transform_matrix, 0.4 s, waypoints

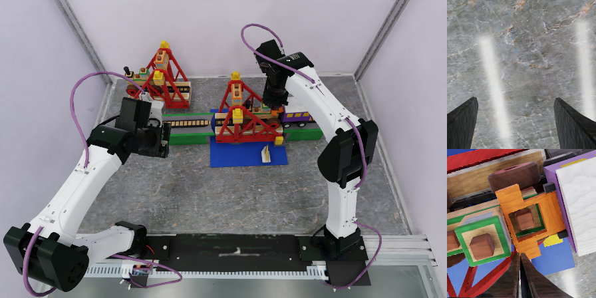R 431 -139 186, 47 -14 -87, -28 -96 1, 0. L 269 234 181, 56 -11 -82, -18 -98 0, 54. Camera -110 4 850, 49 3 -87, 1 -100 -3
right matrix: 0.836 -0.275 0.475 0.431 -0.236 -0.961 -0.142 -0.139 0.496 0.007 -0.869 0.186; gripper: 0.000
left matrix: 0.810 -0.181 0.558 0.269 -0.148 -0.983 -0.105 0.234 0.567 0.003 -0.823 0.181; gripper: 0.054

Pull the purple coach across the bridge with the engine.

right matrix: 0.836 -0.267 0.480 0.430 -0.232 -0.964 -0.131 -0.144 0.498 -0.002 -0.867 0.181
left matrix: 0.809 -0.182 0.558 0.269 -0.148 -0.983 -0.106 0.234 0.568 0.003 -0.823 0.181; gripper: 0.055
